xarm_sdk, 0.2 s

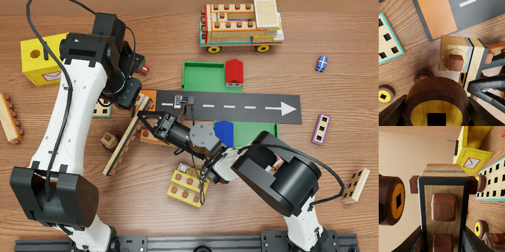R 325 150 141, 51 86 0, 15 -8 -99, 31. L 348 191 204, 10 -4 -99, -42 -91 0, 51. Camera 18 44 908, 34 -2 -94, -3 -100 1
right.set_servo_cartesian([324.9, 150.1, 140.8, -89.8, -9.6, -30.4])
right.set_gripper_position(281)
left.set_servo_cartesian([347.8, 190.7, 204.0, -179.9, -6.2, -25.1])
left.set_gripper_position(460)

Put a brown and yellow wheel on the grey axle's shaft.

right.set_servo_cartesian([324.9, 150.1, 141.0, -89.8, -9.6, -30.4])
right.set_gripper_position(161)
left.set_servo_cartesian([348.0, 179.7, 217.8, -180.1, -9.3, -27.2])
left.set_gripper_position(346)
